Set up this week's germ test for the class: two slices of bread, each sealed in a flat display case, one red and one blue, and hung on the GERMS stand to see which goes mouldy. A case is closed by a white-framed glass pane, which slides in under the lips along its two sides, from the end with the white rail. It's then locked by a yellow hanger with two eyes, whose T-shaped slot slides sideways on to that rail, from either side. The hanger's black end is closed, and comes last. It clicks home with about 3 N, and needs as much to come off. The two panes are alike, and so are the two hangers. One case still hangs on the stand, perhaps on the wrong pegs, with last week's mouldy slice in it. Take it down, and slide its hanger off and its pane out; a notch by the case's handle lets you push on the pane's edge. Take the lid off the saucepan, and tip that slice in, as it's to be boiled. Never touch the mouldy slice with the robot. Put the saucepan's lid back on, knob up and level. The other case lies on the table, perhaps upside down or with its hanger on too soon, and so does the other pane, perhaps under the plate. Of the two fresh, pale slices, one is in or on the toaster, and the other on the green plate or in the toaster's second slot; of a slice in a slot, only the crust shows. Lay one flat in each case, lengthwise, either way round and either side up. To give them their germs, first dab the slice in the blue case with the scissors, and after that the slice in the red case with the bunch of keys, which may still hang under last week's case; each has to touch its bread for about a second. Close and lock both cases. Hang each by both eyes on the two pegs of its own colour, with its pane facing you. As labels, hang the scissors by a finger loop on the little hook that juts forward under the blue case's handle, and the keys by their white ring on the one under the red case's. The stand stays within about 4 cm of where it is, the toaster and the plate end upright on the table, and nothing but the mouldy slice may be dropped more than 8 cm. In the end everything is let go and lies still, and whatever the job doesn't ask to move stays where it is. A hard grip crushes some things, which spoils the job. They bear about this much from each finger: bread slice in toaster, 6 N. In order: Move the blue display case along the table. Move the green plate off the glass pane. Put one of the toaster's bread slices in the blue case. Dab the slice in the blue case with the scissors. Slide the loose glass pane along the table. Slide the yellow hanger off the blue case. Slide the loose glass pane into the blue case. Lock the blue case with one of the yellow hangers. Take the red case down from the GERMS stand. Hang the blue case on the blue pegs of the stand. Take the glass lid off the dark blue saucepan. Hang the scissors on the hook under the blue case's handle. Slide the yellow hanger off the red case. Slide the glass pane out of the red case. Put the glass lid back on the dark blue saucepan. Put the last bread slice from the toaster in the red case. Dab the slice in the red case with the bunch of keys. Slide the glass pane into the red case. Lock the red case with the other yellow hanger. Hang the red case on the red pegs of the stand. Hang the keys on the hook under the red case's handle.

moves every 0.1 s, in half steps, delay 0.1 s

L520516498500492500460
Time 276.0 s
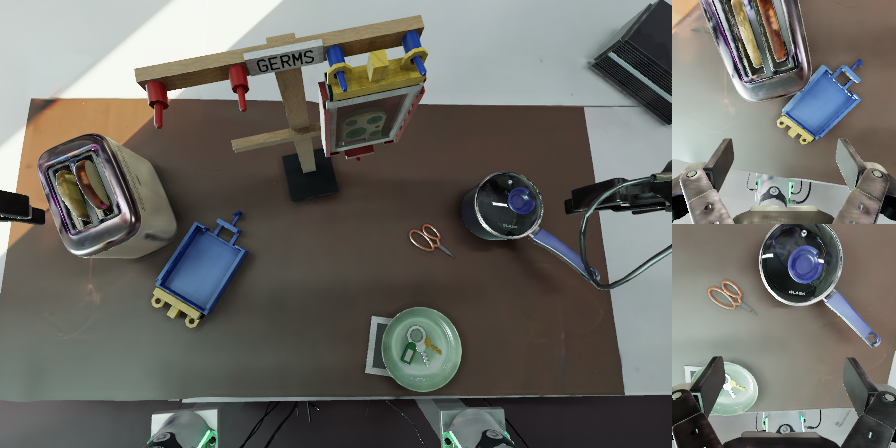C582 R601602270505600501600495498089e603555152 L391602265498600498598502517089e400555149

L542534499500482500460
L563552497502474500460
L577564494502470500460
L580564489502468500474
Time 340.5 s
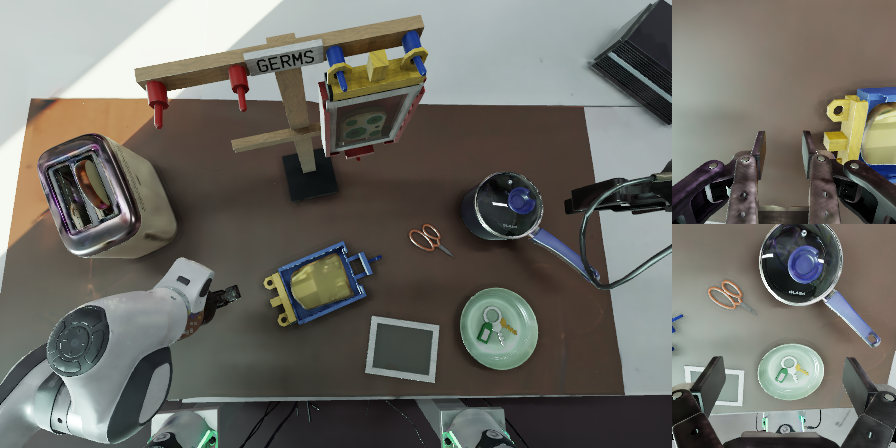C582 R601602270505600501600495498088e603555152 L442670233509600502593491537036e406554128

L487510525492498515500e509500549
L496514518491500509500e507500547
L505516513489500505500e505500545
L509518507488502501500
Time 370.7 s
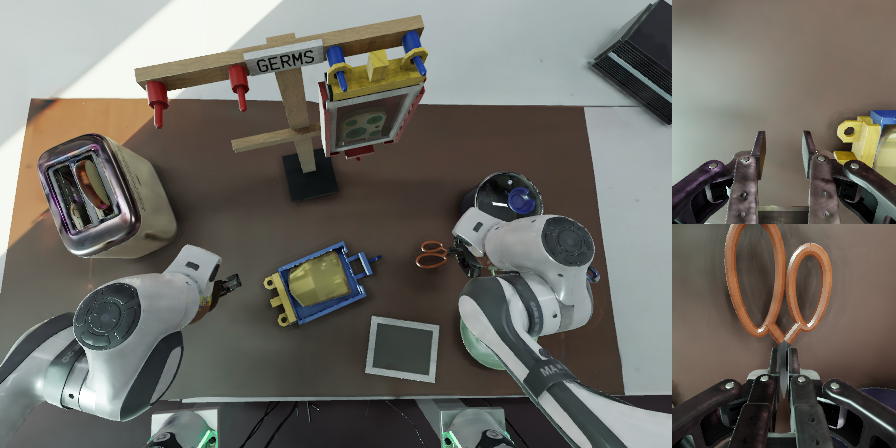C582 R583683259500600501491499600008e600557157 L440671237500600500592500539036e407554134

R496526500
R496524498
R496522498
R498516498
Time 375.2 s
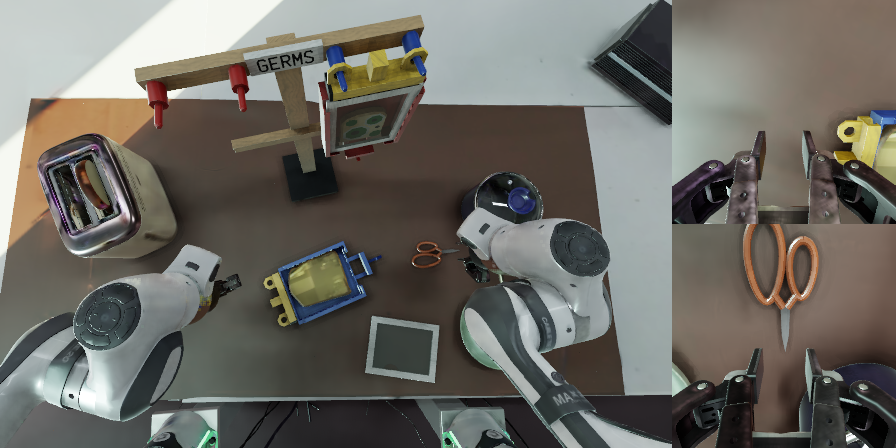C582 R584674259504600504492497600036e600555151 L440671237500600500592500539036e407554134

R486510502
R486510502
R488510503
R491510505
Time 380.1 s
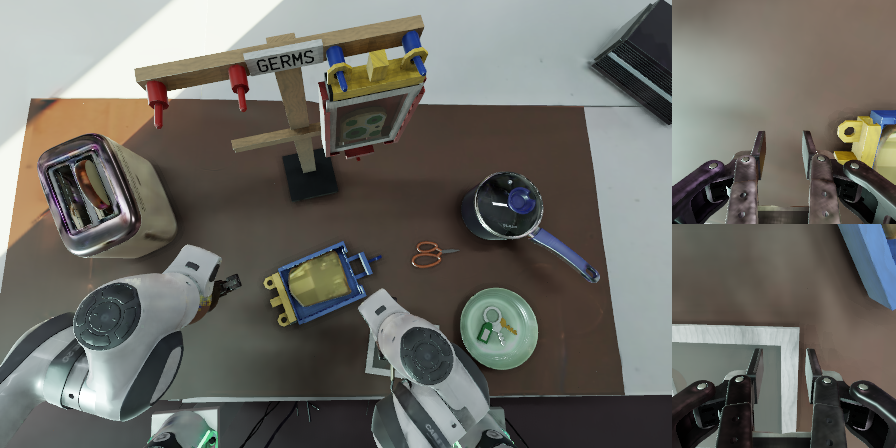C582 R535688214500600492515508599036e595554142 L440671237500600500592500539036e407554134

R502516504
R502516504
R502514504
R502512502
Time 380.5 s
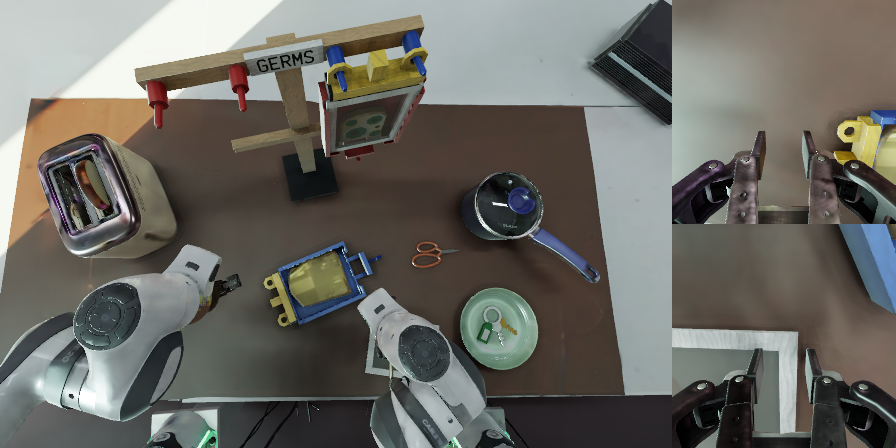C582 R535689215500600492515508599036e594554143 L440671237500600500592500539036e407554134

R500510496
R499508488
R496508479502494502500
R491506473502492502500
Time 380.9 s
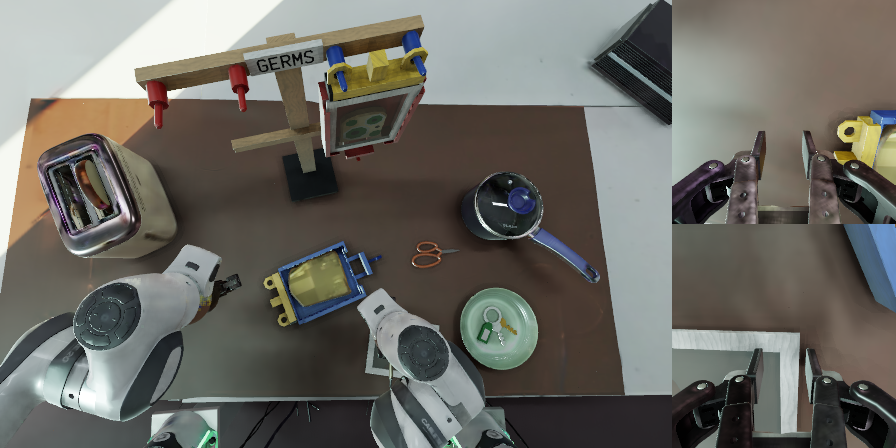C582 R535690214500600492515508599036e594554144 L440671237500600500592500539036e407554134

R488504466502486502500
R484504460502480502500
R485504454502476502500
R487504450502474502500
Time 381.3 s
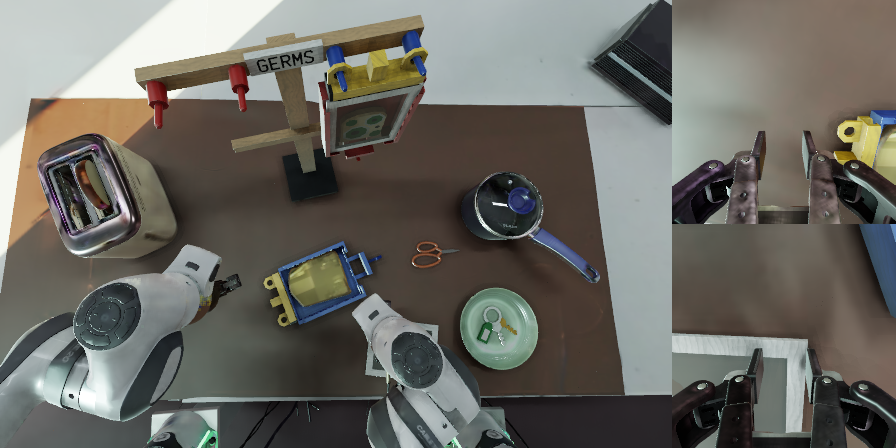C582 R532690212501600492510508599036e594554143 L440671237500600500592500539036e407554134

R490504447502474502500
R494504447502474502500
R496504445502474502500
R498504445502474502500
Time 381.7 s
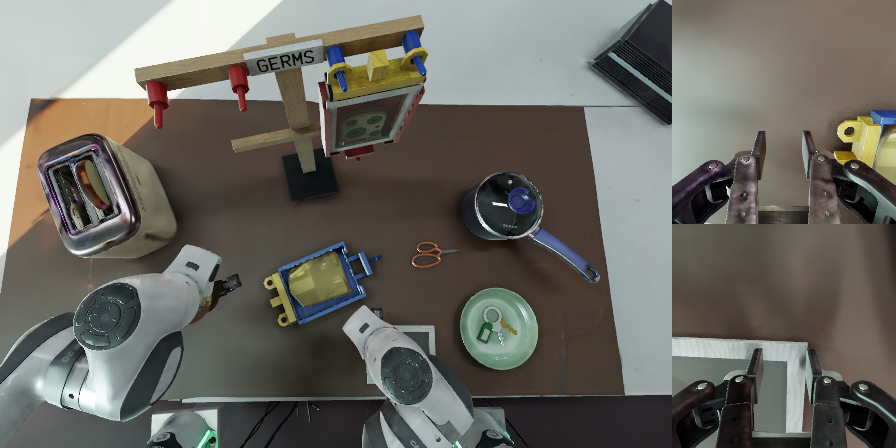C582 R529690207501600492499508600036e594554142 L440671237500600500592500539036e407554134

R498504445502474502500
R500504444500474502500
R502504444500474502500
R502504444500474502500
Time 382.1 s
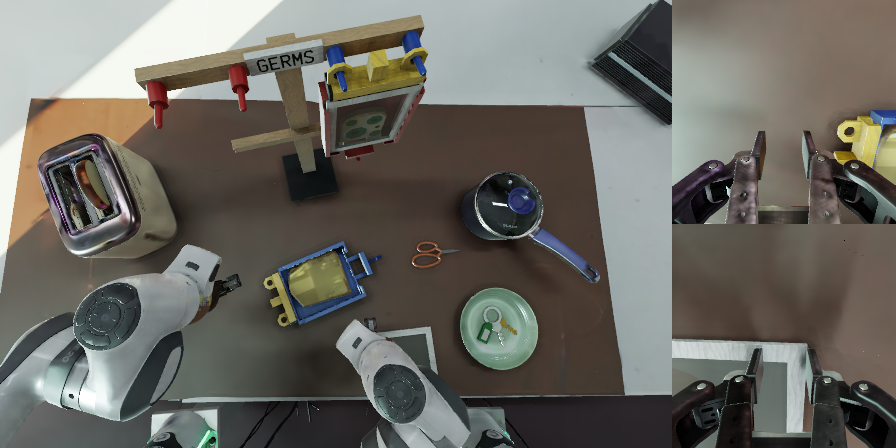C582 R527690202502600493488507599036e594554140 L440671237500600500592500539036e407554134

R505504452500482502500
R507504454500482502500
R509504457500482502500
R509504457500482502500
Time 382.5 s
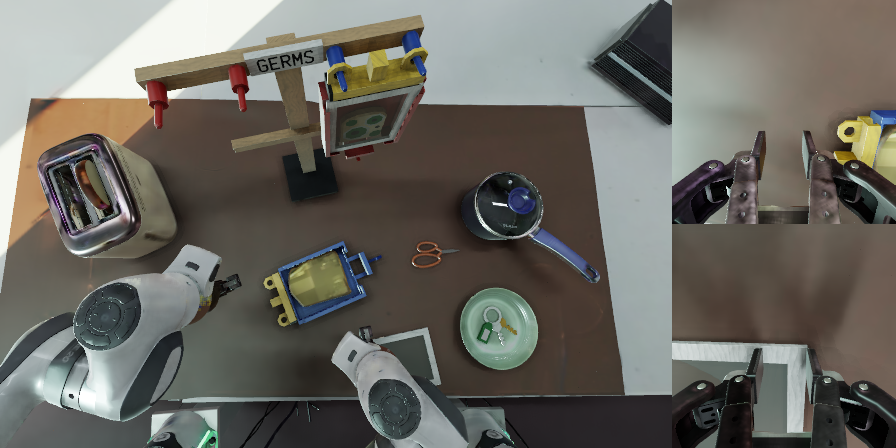C582 R526690198503600493480507598036e595553138 L440671237500600500592500539036e407554134

R510504463500486502500
R510504461500488502500
R510504461500488502500
R511504459500486502500
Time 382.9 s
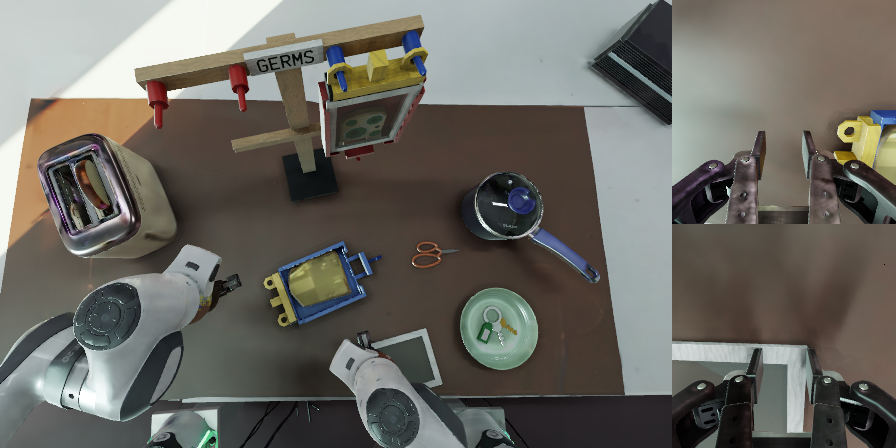C582 R526690195503600493475507597036e596553137 L440671237500600500592500539036e407554134

R511504459500486502500
R512504465500488502500
R511504471500492502500
R513504475498494502500
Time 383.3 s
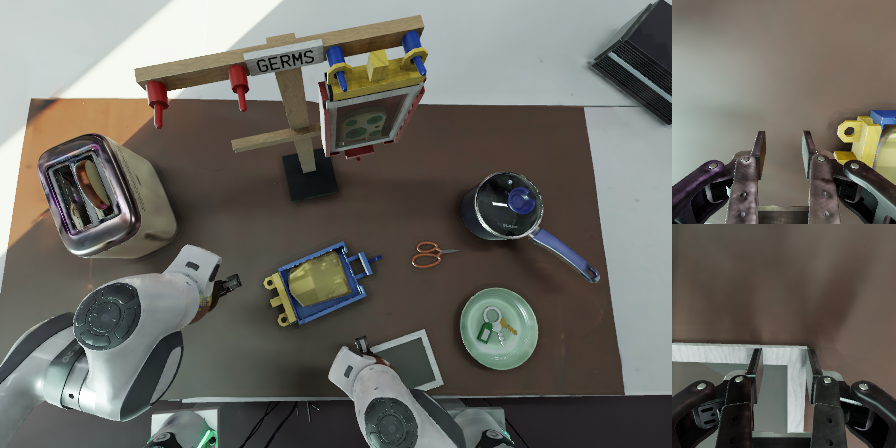C582 R525690193504600494471507595036e596553136 L440671237500600500592500539036e407554134

R513504477498494502500
R512504479498494502500
R512504479498494502500
R512504479
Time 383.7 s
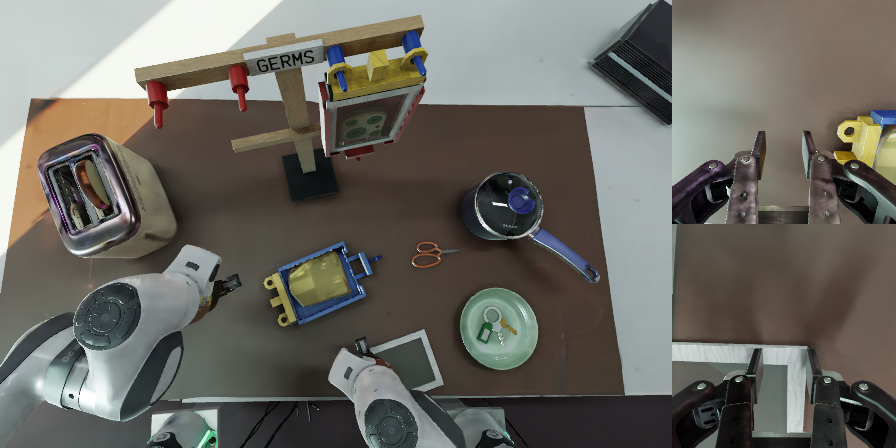C582 R525690192504600494469507595036e597553135 L440671237500600500592500539036e407554134

R510504481
R507504487
R505504490
R503504494
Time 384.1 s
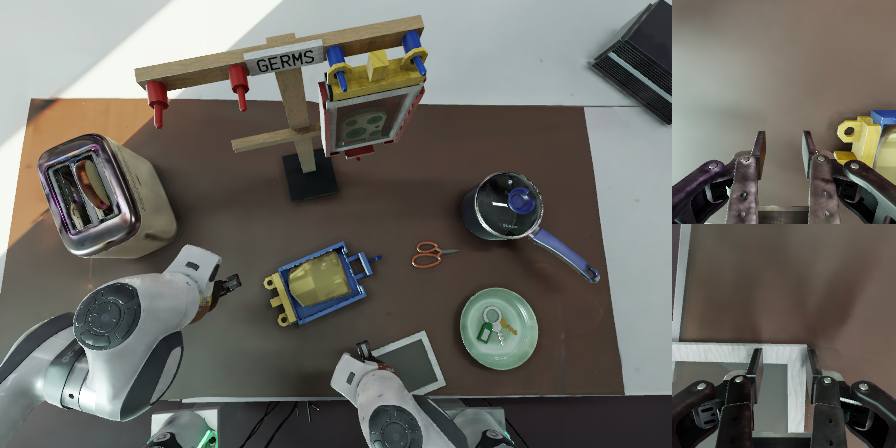C582 R526690190503600494468507594036e598553134 L440671237500600500592500539036e407554134

R502504496
R502504496
R502504496
R502504496
R502504496
R502504496
R502504496
R502504496
R502504496
R502504496
R503504488500496502500
R504504478500492502500
R505504470500488502500
R506504464498484500500
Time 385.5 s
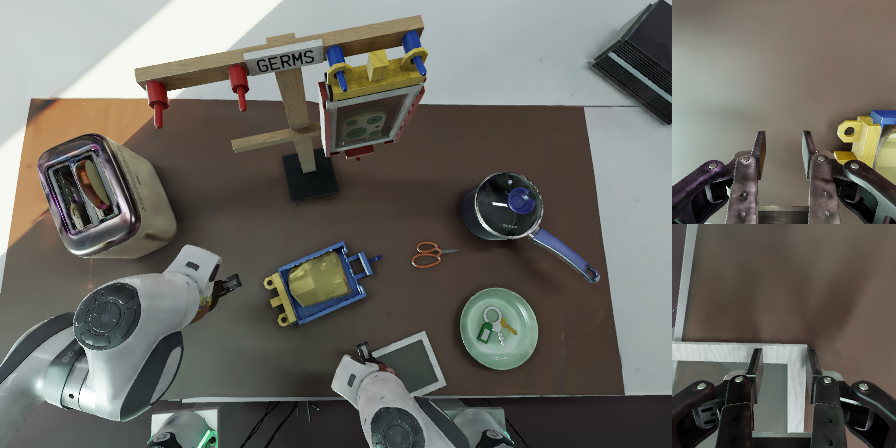C582 R527690189503600494464507593036e599553133 L440671237500600500592500539036e407554134

R506504462498484500500
R506504462498482500500
R506504462498482500500
R508504461498482500500
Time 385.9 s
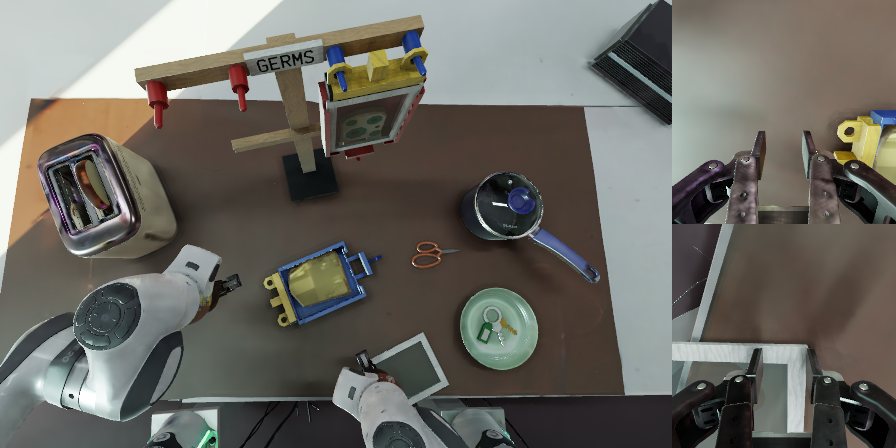C582 R527690185503600494457506590036e600553131 L440671237500600500592500539036e407554134

R510502461498484500500
R510502461498484498500
R512504461498484498500
R512502463498482498500
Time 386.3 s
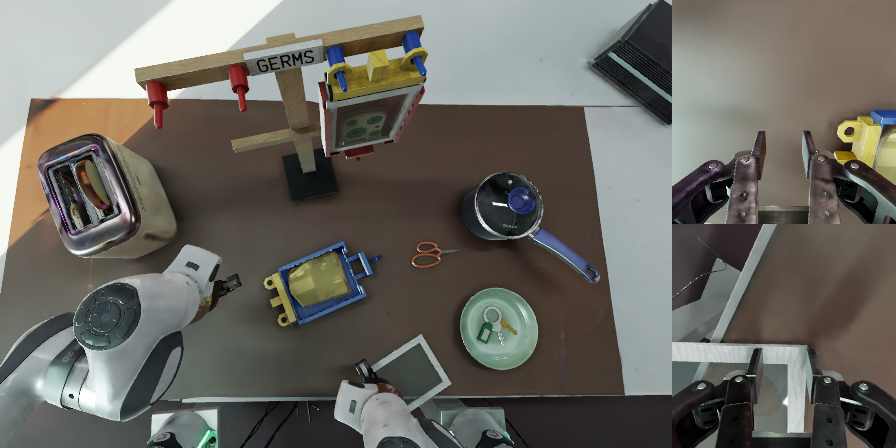C582 R528690181503600495449506586036e603553129 L440671237500600500592500539036e407554134

R514502463498482498500
R514504461498482498500
R500500500500500500500
R500500500500500500500
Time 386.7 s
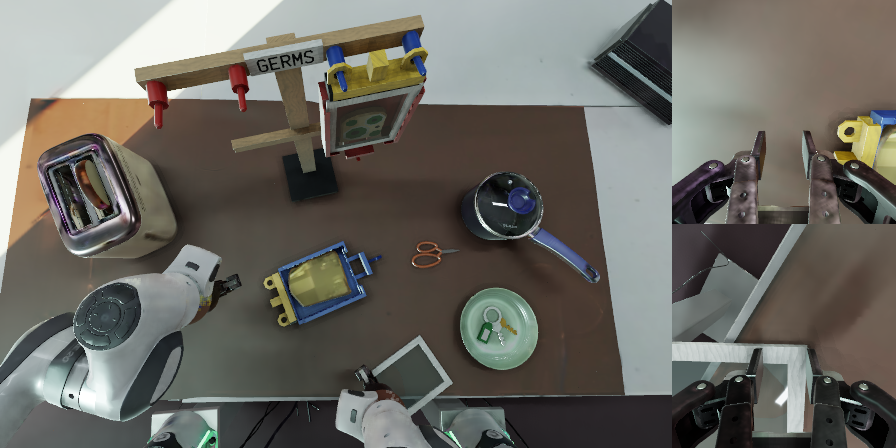C582 R529690179503600496444506583036e604553127 L440671237500600500592500539036e407554134

R499500506
R497500506
R500500500498500500500
R503500494496496498500
R505500489496494498500
R506500485496490498500
R508500485496492498500
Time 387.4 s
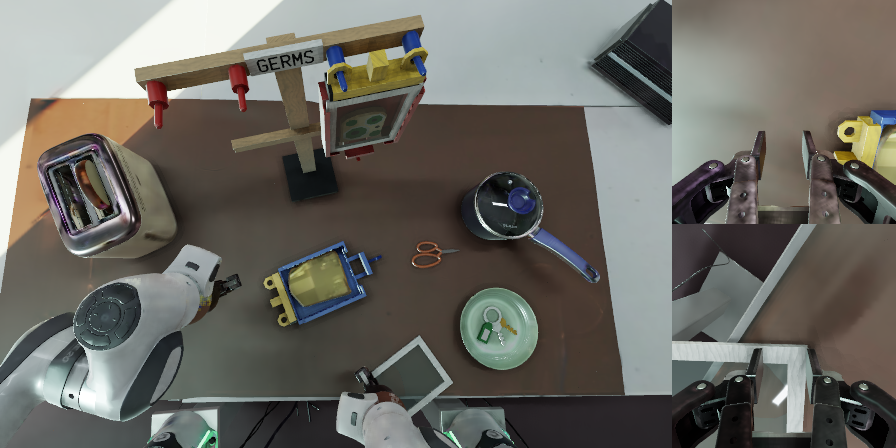C582 R529690178503600496442506581036e604553127 L440671237500600500592500539036e407554134

R508500485496494498500
R508500485
R505500487
R503474490
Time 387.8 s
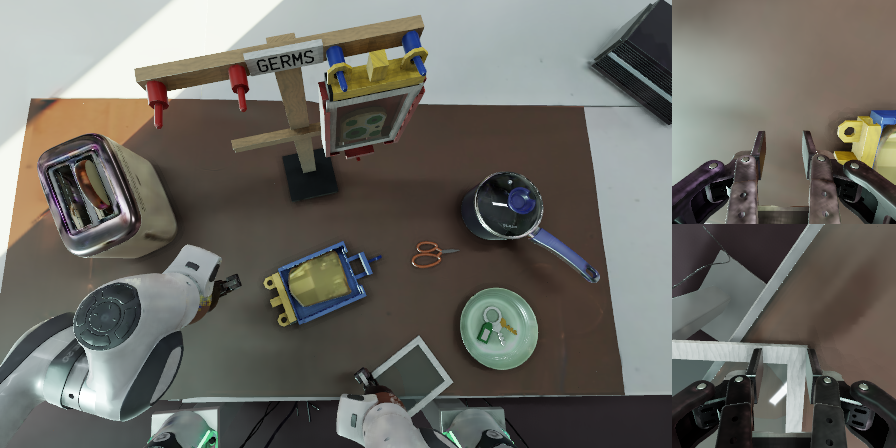C582 R529690178504600496440506580036e605553127 L440671237500600500592500539036e407554134

R501450494
R493424505
R482402518
R478414522503500506500
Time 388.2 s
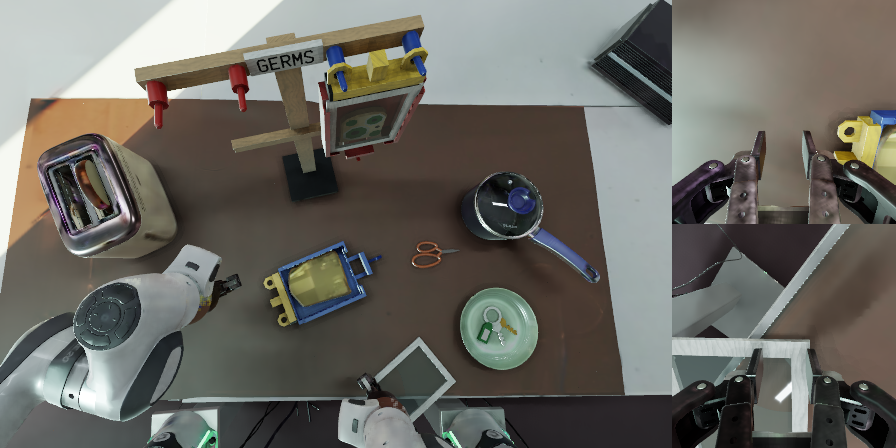C582 R531687175507599493440510579036e607553125 L440671237500600500592500539036e407554134

R480436522503500506500
R482460520503500506500
R484474518
R484478518
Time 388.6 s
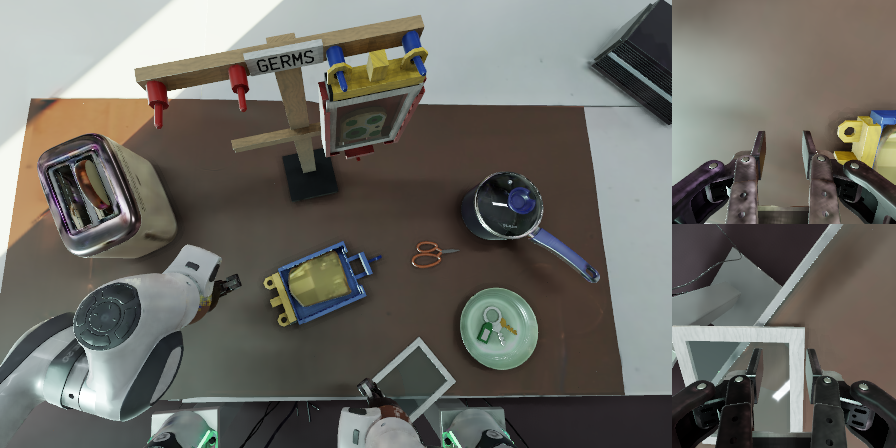C582 R530680176506600494439509579036e612554121 L440671237500600500592500539036e407554134

R484478518
R484480516
R489484513
R493490507
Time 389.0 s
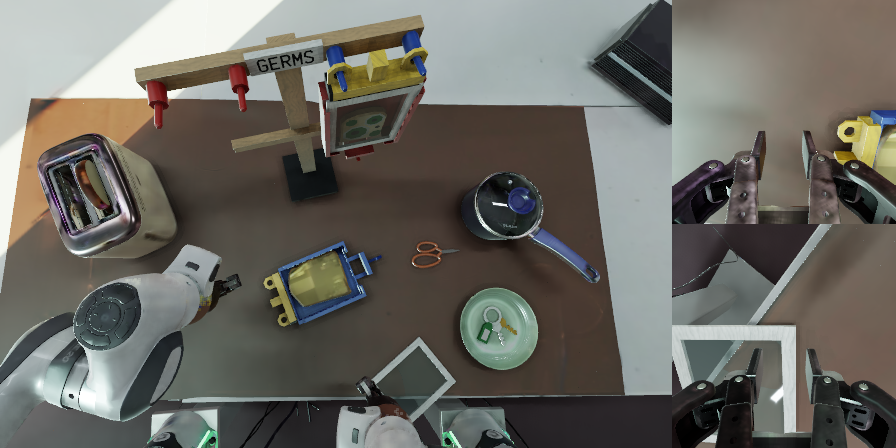C582 R529678177505600494439507579036e612554121 L440671237500600500592500539036e407554134

R498496502
hold
hold
hold
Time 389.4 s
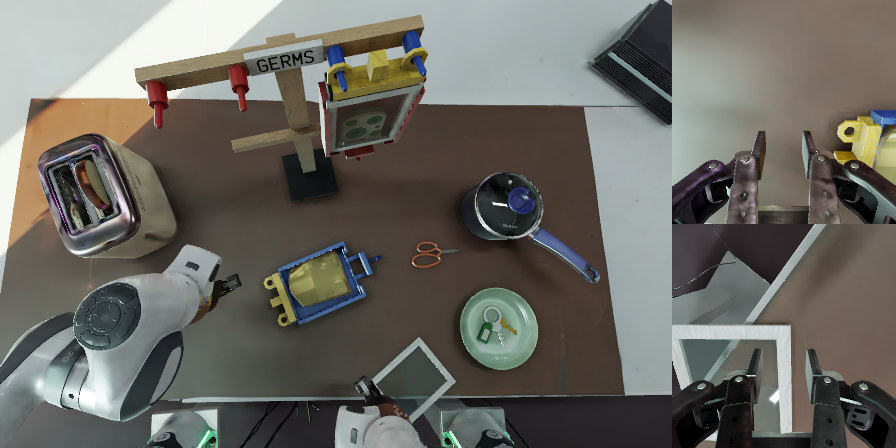C582 R528677178504600494439507579036e612554121 L440671237500600500592500539036e407554134

R500500502500504498500e498500502
R495498510500510500500e493498507
R487494523500522500500e484496514
R478490538500536500500e475496527
R468488555498550500500e461494540
R460490572496560498500e446492554
R456496592496570498500e430492569
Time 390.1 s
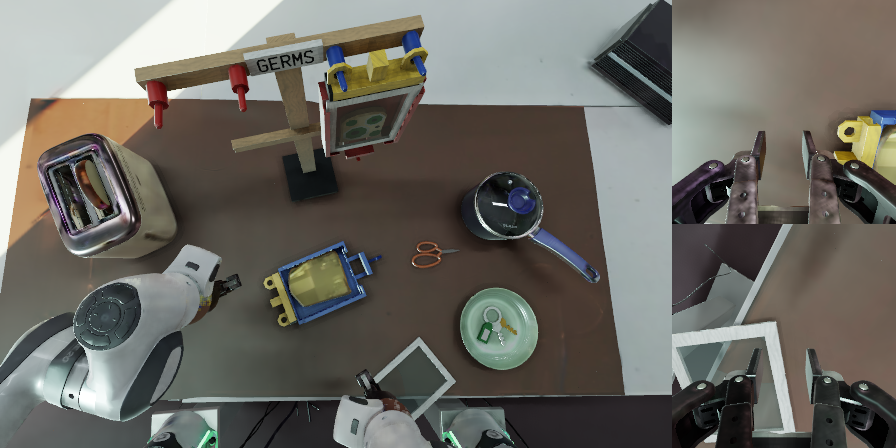C582 R526674182501600494453506588036e611553123 L440671237500600500592500539036e407554134

R454502610494578495500e419494582
R458508626495586493500e410498591
R465512639495592491500e405502596
R471516652497596490500e405508598
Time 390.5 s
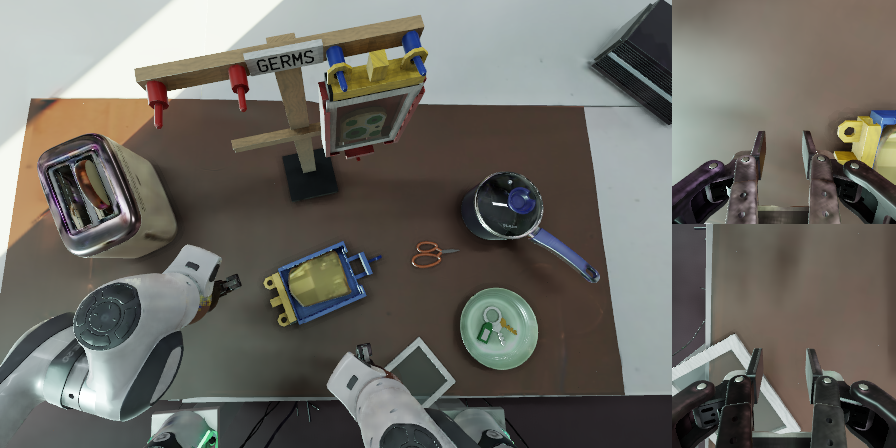C582 R520670196496600492490507599036e606553130 L440671237500600500592500539036e407554134

R481520659497596488500e405514598
R488524664500596486500e407520598
R498528667500596484500e411524597
R506532666502594484500e415530595
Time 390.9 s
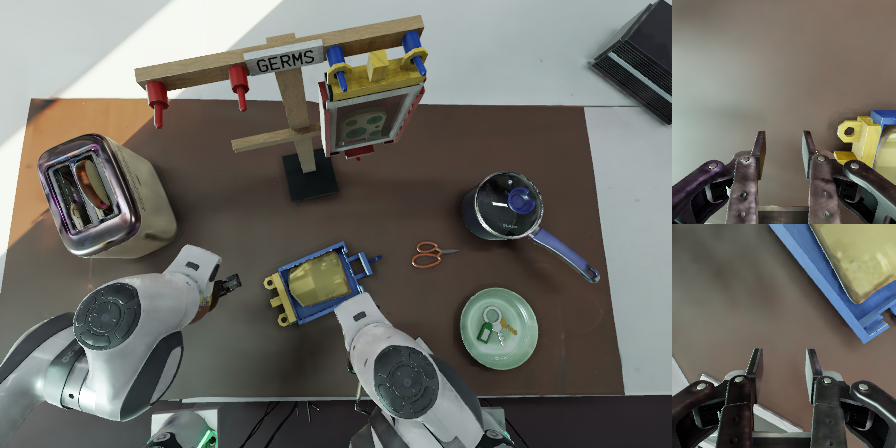C582 R518669216494599492538510592036e596554141 L440671237500600500592500539036e407554134

R515534661504588484500e422532590
R520536651506582485500e428534585
R523536637506574483500e435536577
R523536621506566485500e440536570
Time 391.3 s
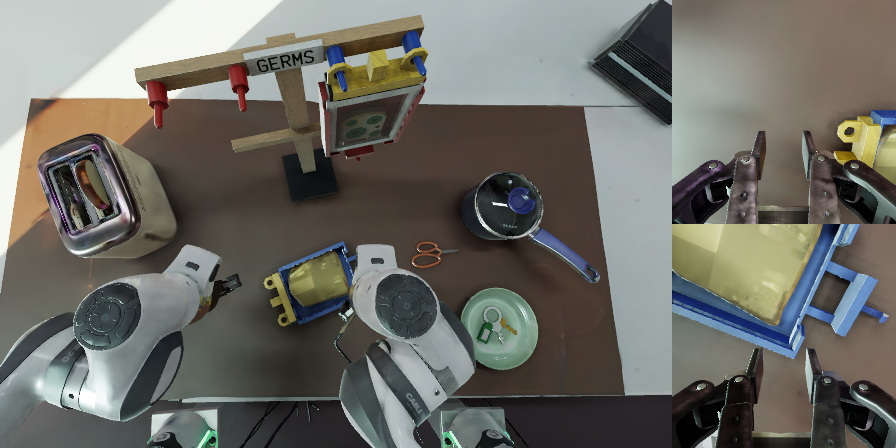C582 R520670237494600495575507566036e588556151 L440671237500600500592500539036e407554134

R521534605506556485500e449534561
R521532587505544487500e456530552
R515530564503532488500e465524540
R511528543503520490500e472520531
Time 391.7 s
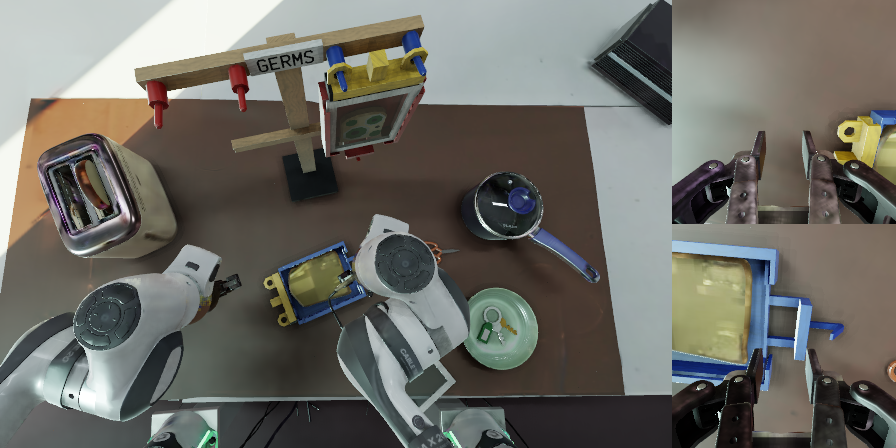C582 R522671250497600498590504544036e584559157 L440671237500600500592500539036e407554134

R509528529503512490500
R506526521503508490500
R506526519503506490500
R506526519503504490500
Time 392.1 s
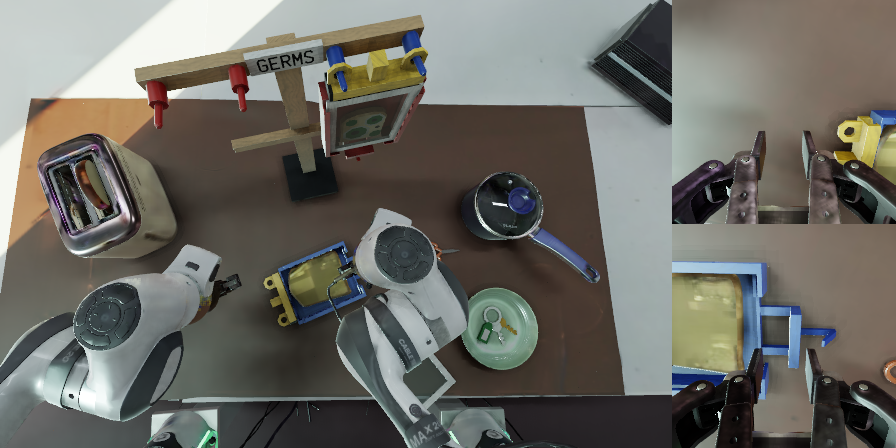C582 R523671252497600498592503540036e582560158 L440671237500600500592500539036e407554134

R506526519503504492500
R502524516501504494500
R500518514
R501510510
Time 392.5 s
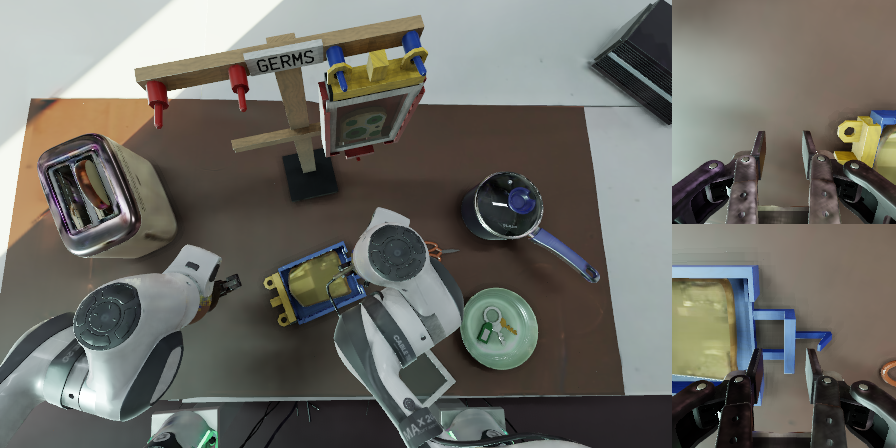C582 R524674253500600499592500538036e581561160 L440671237500600500592500539036e407554134

R501502506
R502496502
R502494500
R500496498
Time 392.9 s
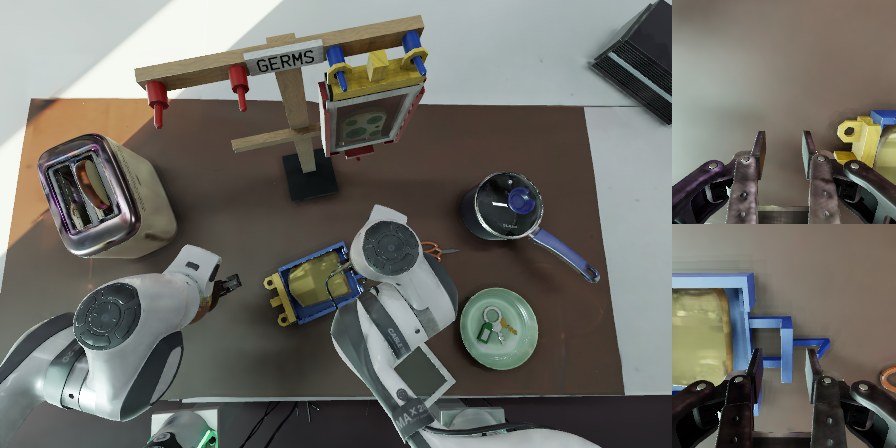C582 R524675255501600499593499538036e580562161 L440671237500600500592500539036e407554134

R499496494
R499496494
R499496494
R500496496
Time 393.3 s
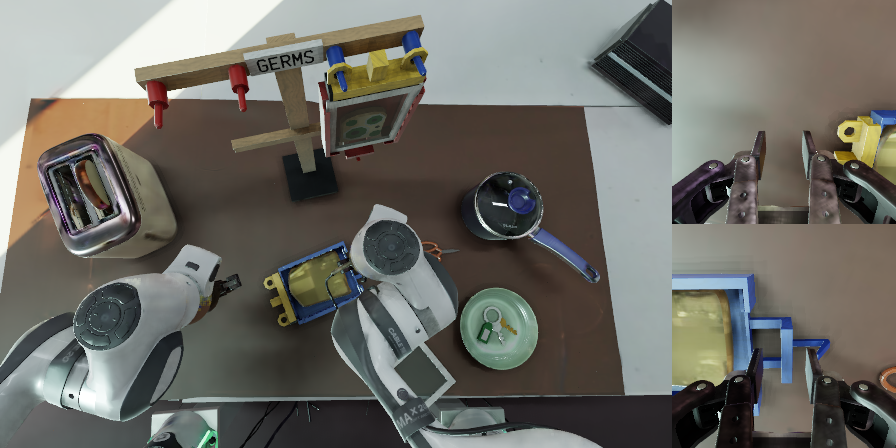C582 R523675255501600499593499538036e580562161 L440671237500600500592500539036e407554134

R502496496
R502496496
R504516496500498500491
R506534497500498500491
R506536497500498500492
R504542500
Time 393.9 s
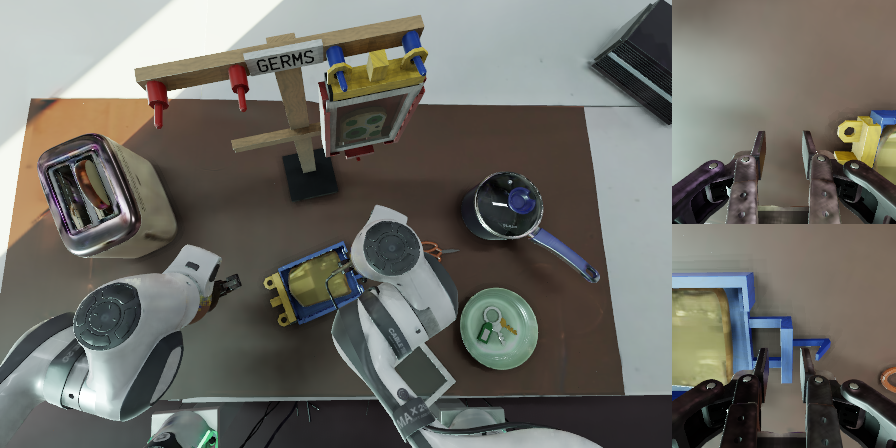C582 R524676255501600499593500538027e580562161 L440671237500600500592500539036e407554134

R502544502
R499546506
R497546506
R497538508
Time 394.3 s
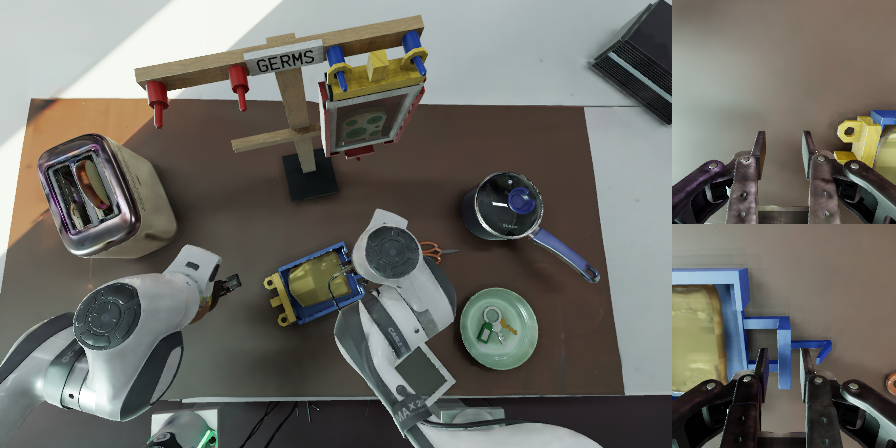C582 R525680254501600499593499537027e579562162 L440671237500600500592500539036e407554134

R497536508
R497536508
R495534508
R495536506
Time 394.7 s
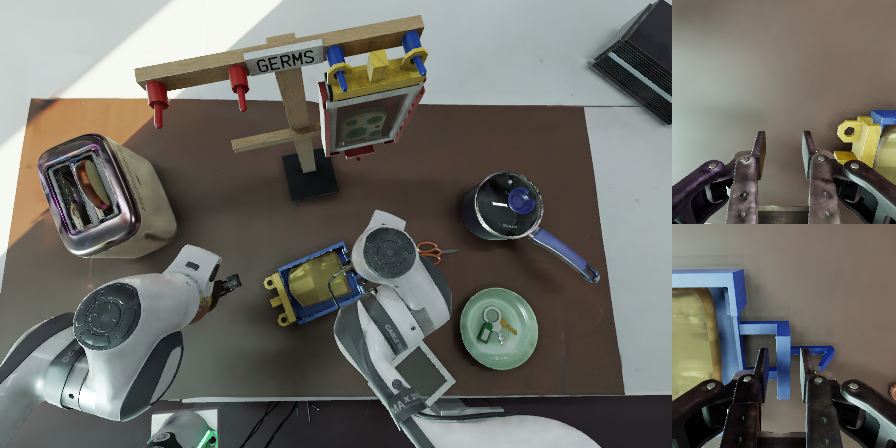C582 R525683254501600499593499537027e578563163 L440671237500600500592500539036e407554134

R495538506
R495538506
R495532506
R495526506
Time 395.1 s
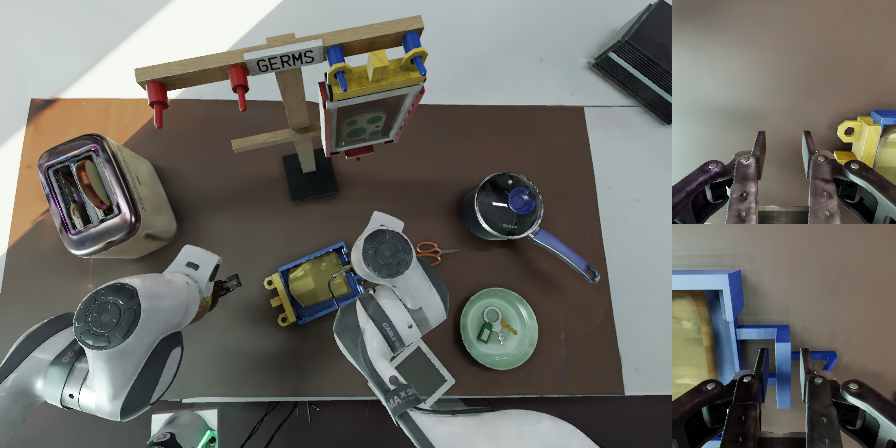C582 R525685254502600499593499538027e578564163 L440671237500600500592500539036e407554134

R495522506
R495518506
R495516506
R496512504
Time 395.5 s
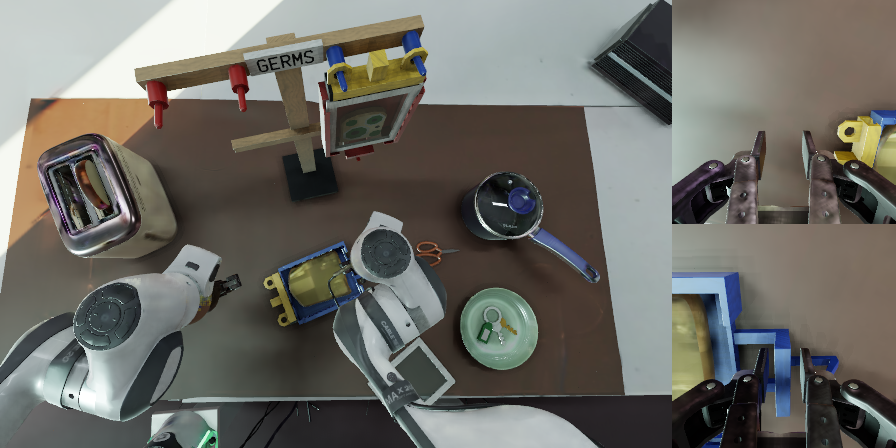C582 R525687254502600500592498538027e577564164 L440671237500600500592500539036e407554134

R496506502
R496500502
R496496502
R498496502
